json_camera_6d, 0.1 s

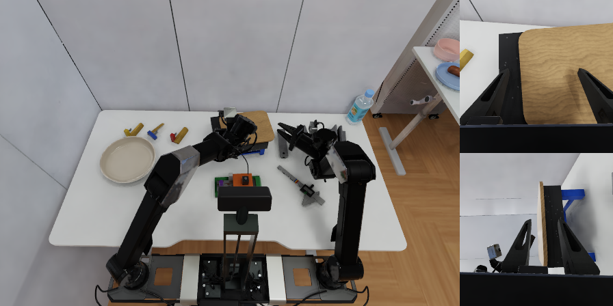R 197 -95 975, -71 -55 44, 4 59 80, 36. L 0 -89 942, -5 -40 92, 100 -6 3, 92. Camera 853, 1 -55 -83
{"right": {"position": [0.197, -0.095, 0.975], "rotation": [0.700, -0.589, 0.402, 0.036, 0.593, 0.805], "gripper": 0.036}, "left": {"position": [0.000, -0.089, 0.942], "rotation": [-0.045, -0.915, -0.402, 0.998, -0.061, 0.027], "gripper": 0.092}}

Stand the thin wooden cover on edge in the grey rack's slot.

{"right": {"position": [0.197, -0.095, 0.975], "rotation": [0.700, -0.590, 0.402, 0.037, 0.593, 0.805], "gripper": 0.035}, "left": {"position": [-0.025, -0.098, 0.923], "rotation": [-0.061, -0.909, -0.411, 0.997, -0.073, 0.013], "gripper": 0.092}}
